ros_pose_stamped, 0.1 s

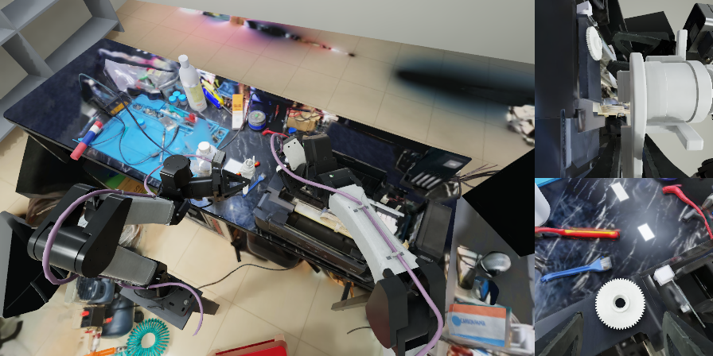R 430 122 135, 35 60 -72, 88 -48 2, 51. L 330 209 153, 57 -81 -11, -6 -18 98, 11. Camera 48 8 783, 45 21 -87, 43 -90 0
right_pose: {position: {x: 0.4305, y: 0.1219, z: 0.1351}, orientation: {x: -0.797, y: -0.474, z: -0.326, w: 0.183}}
right_gripper: {position: 0.0514}
left_pose: {position: {x: 0.3296, y: 0.2087, z: 0.1531}, orientation: {x: 0.727, y: 0.170, z: 0.251, w: 0.616}}
left_gripper: {position: 0.0114}

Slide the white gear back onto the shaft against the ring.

right_pose: {position: {x: 0.4225, y: 0.1203, z: 0.1447}, orientation: {x: -0.797, y: -0.477, z: -0.315, w: 0.196}}
right_gripper: {position: 0.0523}
left_pose: {position: {x: 0.3295, y: 0.2087, z: 0.1534}, orientation: {x: 0.727, y: 0.170, z: 0.251, w: 0.616}}
left_gripper: {position: 0.0000}
